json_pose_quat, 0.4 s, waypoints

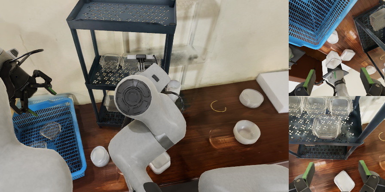R 353 -88 391, 66 -18 -73, -20 -98 6, 90. L 383 259 359, -11 -39 -91, 77 -61 17, 91. Camera -117 -2 925, 64 -12 -76, -18 -98 0
{"right": {"position": [0.353, -0.088, 0.391], "rotation": [0.066, 0.925, -0.081, 0.365], "gripper": 0.090}, "left": {"position": [0.383, 0.259, 0.359], "rotation": [0.158, 0.888, 0.409, -0.137], "gripper": 0.091}}

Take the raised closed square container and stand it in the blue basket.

{"right": {"position": [0.388, -0.063, 0.378], "rotation": [0.110, 0.921, -0.074, 0.366], "gripper": 0.091}, "left": {"position": [0.382, 0.258, 0.359], "rotation": [0.161, 0.888, 0.408, -0.137]}}
